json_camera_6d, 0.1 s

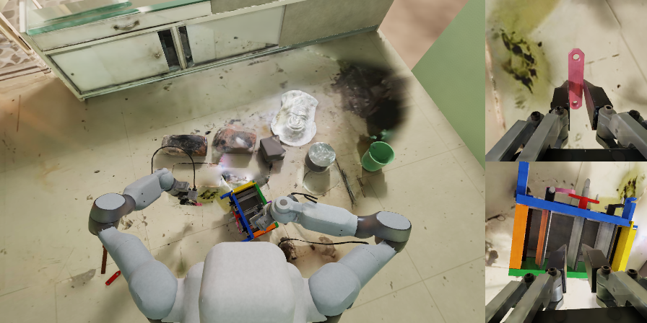R 66 249 1248, -28 24 93, -61 -80 2, 19. L -254 227 1439, 36 50 79, -19 87 -46, 16. Camera 1509, 2 -41 -91
{"right": {"position": [0.066, 0.249, 1.248], "rotation": [-0.744, 0.556, -0.369, -0.606, -0.795, 0.024], "gripper": 0.019}, "left": {"position": [-0.254, 0.227, 1.439], "rotation": [0.913, -0.018, -0.409, -0.188, 0.868, -0.459], "gripper": 0.016}}

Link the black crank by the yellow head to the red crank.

{"right": {"position": [0.066, 0.250, 1.248], "rotation": [-0.745, 0.557, -0.368, -0.607, -0.795, 0.025], "gripper": 0.020}, "left": {"position": [-0.241, 0.228, 1.433], "rotation": [0.875, -0.180, -0.450, -0.085, 0.856, -0.509], "gripper": 0.001}}
